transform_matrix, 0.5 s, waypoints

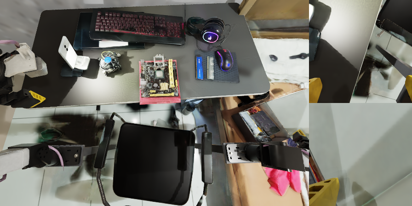R 80 -832 -125, 86 -36 -35, -25 -91 33, 59. L 227 367 187, 8 -23 -97, -93 -38 1, 94. Camera 56 5 547, 29 -2 -96, -1 -100 1
right matrix: 0.440 -0.251 0.862 0.080 0.196 -0.910 -0.365 -0.832 0.877 0.329 -0.351 -0.125; gripper: 0.059
left matrix: 0.368 -0.927 0.079 0.227 -0.899 -0.376 -0.226 0.367 0.239 0.012 -0.971 0.187; gripper: 0.094

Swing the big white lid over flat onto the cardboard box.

right matrix: 0.441 -0.252 0.862 0.045 0.181 -0.915 -0.360 -0.827 0.879 0.314 -0.358 -0.115; gripper: 0.058
left matrix: 0.368 -0.926 0.079 0.227 -0.899 -0.377 -0.225 0.367 0.238 0.011 -0.971 0.188
